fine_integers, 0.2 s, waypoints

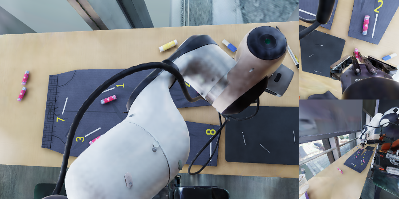R 644 -306 15, -1 -1 -100, 95 31 -1, 13. Camera 454 -191 850, 17 18 -97, 5 -98 -17
64353,-30643,1546,-18416,-25440,160,1316

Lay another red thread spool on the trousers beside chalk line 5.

64353,-30643,2546,-18342,-25532,63,25
